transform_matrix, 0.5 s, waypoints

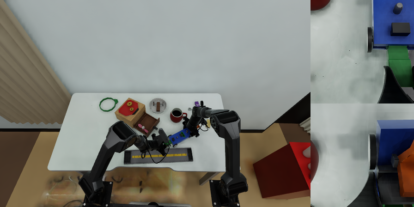R 350 -183 65, -8 15 -99, -89 -46 0, 60. L 273 -35 63, 33 -59 -74, -88 -48 -1, 25. Camera -110 18 1065, 57 1 -82, 0 -100 -1
right matrix: 0.455 -0.887 -0.076 0.350 -0.875 -0.462 0.147 -0.183 -0.166 -0.001 -0.986 0.065; gripper: 0.060
left matrix: 0.346 -0.880 0.326 0.273 -0.652 -0.476 -0.590 -0.035 0.675 -0.009 -0.738 0.063; gripper: 0.025

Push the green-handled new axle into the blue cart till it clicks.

right matrix: 0.458 -0.883 -0.102 0.341 -0.869 -0.469 0.158 -0.177 -0.187 0.016 -0.982 0.065; gripper: 0.019
left matrix: 0.322 -0.884 0.340 0.286 -0.619 -0.468 -0.631 -0.061 0.717 -0.008 -0.697 0.075; gripper: 0.000
